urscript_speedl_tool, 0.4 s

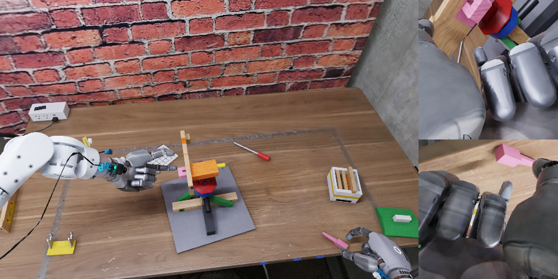R 392 826 307, -39 86 34, -66 0 -75, 31, tips -58 -145 231, -55 -185 231, -26 -147 133, -5 -150 127, 11 -158 120. L -102 652 468, 100 1 -3, -1 100 2, 56, tips -80 136 218, -79 202 218, -34 149 119, -14 153 120, 4 157 115. Camera 873, 0 76 65, 100 0 0

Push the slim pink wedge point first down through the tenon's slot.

speedl(in_tool([0.013, -0.001, 0.001, 0.01, 0.02, 0.01]), a=5) # right
rq_move(168) # right
set_thumb([0.000, 0.000, 0.000]) # right
set_index([0.000, 0.000, 0.000]) # right
set_middle([0.000, 0.000, 0.000]) # right
set_ring([0.000, 0.000, 0.000]) # right
set_little([0.000, 0.000, 0.000]) # right
speedl(in_tool([0.000, 0.000, 0.000, 0.00, 0.00, 0.00]), a=5) # left
rq_move(96) # left
set_thumb([0.000, 0.000, 0.000]) # left
set_index([0.000, 0.000, 0.000]) # left
set_middle([0.000, 0.000, 0.000]) # left
set_ring([0.000, 0.000, 0.000]) # left
set_little([0.000, 0.000, 0.000]) # left
